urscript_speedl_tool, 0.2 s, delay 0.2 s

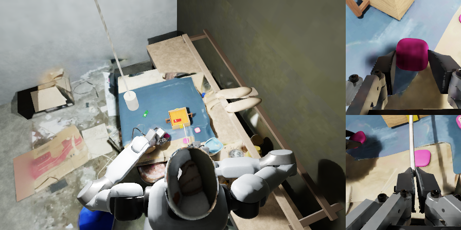R 87 1235 472, -30 66 69, 95 25 17, 6. L -69 1277 556, 47 73 49, 73 -1 -69, 39. Camera 1342, -1 87 50, 100 2 0

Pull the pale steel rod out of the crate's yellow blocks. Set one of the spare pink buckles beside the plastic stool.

speedl(in_tool([0.112, 0.065, 0.057, -0.13, 0.03, -0.07]), a=5) # right
rq_move(255) # right
speedl(in_tool([-0.008, 0.094, 0.014, 0.00, 0.03, -0.03]), a=5) # left
rq_move(255) # left
